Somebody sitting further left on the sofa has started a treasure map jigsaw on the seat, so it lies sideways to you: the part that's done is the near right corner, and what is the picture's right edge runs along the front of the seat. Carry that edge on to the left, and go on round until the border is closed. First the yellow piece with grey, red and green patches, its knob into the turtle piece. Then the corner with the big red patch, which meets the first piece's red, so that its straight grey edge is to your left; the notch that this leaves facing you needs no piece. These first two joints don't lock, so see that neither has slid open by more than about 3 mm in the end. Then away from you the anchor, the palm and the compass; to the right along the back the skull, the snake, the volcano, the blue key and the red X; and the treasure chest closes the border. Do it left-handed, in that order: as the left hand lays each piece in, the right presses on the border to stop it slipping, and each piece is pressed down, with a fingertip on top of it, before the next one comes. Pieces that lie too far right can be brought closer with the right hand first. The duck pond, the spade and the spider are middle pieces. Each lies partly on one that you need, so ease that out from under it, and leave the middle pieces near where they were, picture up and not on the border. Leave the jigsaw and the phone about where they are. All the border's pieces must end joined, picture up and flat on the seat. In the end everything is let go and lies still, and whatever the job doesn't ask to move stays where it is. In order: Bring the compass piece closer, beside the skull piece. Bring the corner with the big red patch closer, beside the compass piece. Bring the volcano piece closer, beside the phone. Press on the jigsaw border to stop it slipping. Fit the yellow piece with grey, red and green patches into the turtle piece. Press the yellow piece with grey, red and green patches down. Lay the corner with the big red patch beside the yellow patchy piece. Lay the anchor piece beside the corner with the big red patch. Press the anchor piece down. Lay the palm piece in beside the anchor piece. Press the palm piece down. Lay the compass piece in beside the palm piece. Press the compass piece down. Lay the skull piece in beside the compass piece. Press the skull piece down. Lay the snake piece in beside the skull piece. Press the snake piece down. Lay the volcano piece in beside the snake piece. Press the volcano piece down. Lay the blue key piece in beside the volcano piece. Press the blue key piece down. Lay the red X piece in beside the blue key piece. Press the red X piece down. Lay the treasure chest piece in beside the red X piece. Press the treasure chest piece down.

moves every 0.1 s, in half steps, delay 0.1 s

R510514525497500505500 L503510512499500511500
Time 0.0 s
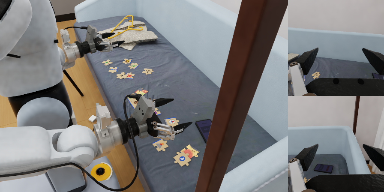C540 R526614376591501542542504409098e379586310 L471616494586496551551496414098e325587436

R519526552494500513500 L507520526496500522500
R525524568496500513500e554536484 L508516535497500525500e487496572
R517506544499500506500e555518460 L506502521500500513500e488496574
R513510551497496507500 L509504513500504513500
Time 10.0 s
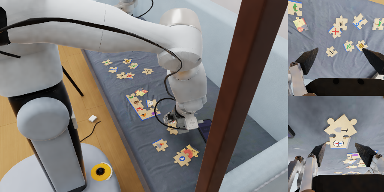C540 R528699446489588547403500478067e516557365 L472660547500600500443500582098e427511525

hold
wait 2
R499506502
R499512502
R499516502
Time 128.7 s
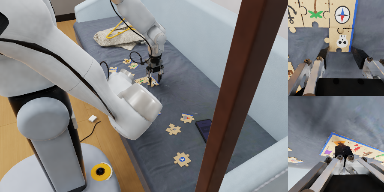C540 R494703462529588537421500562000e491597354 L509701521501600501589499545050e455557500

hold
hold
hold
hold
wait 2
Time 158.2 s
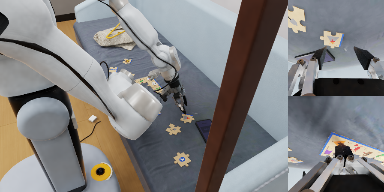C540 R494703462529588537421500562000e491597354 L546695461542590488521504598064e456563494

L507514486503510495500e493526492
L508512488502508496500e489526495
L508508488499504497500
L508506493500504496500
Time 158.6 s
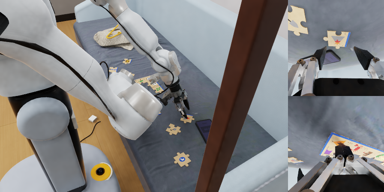C540 R494703462529588537421500562000e491597354 L547698458544589486528501596064e456567492

L510506489500504496500
L507508490502506496500
L505506494
Le490512502
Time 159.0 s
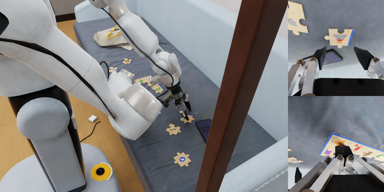C540 R494703462529588537421500562000e491597354 L549699456546587485531500595064e456569490

Le491512505
hold
L500498504
L500498504
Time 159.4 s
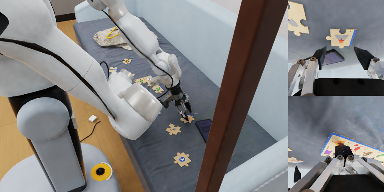C540 R494703462529588537421500562000e491597354 L549699455546587484532500595064e455570490

L502498505
L502500501
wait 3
L500506500
L502512501
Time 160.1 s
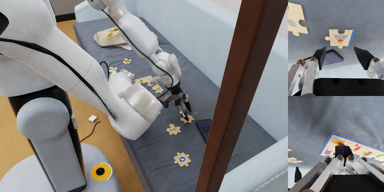C540 R494703462529588537421500562000e491597354 L549699456546587485532500595064e455570490

L501516498
L500516496
L499514497
L497510496e490516497
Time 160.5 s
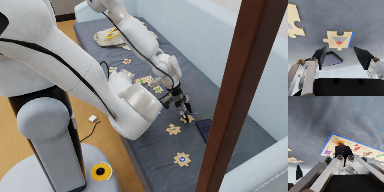C540 R494703462529588537421500562000e491597354 L550702456546587485531500595064e455572488

L497504496e490512502
L497502496
hold
hold
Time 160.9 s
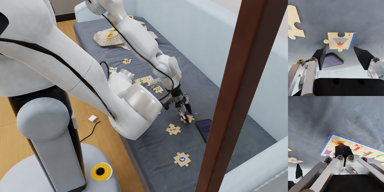C540 R494703462529588537421500562000e491597354 L550702456546587485532500595064e454574488

hold
hold
L498504499
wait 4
L501500498500500500475
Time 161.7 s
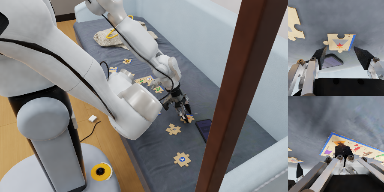C540 R494703462529588537421500562000e491597354 L549703456546587485532500595064e454574488

L501500498500500500475
L499500497500500500482
L497502496500500500490
L498502499500500500490
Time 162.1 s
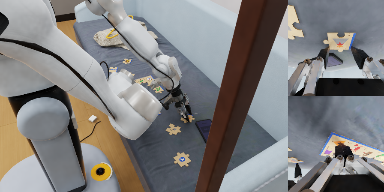C540 R494703462529588537421500562000e491597354 L550702456547587485531499595050e454573489

L498502499500500500490
L489478513502506501490
L481456526502514501490
L476454553504522500490
L471464568504528500490
L476482550504520502490
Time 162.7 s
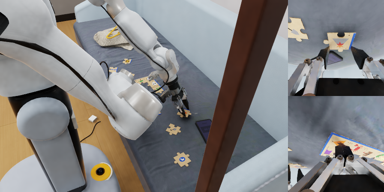C540 R494703462529588537421500562000e491597354 L545696460543588480543499590050e452567496

L477488556504520500490e482484533
L469490554503528499490e478486536
L479494552501516498490
L480496555503516499490
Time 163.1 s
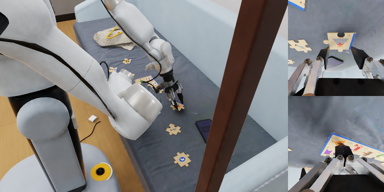C540 R494703462529588537421500562000e491597354 L538695470539588474558498582050e449563503

L470496557503526499490
L480496559503518499490
L481496562504518497490
L472494558502526496490
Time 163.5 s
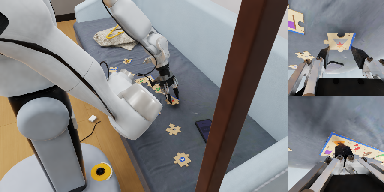C540 R494703462529588537421500562000e491597354 L533695478535588469570498572050e447561507

L477498558503518499490
L480500559504516497490
L479502548500522496490
L475506557501518498490
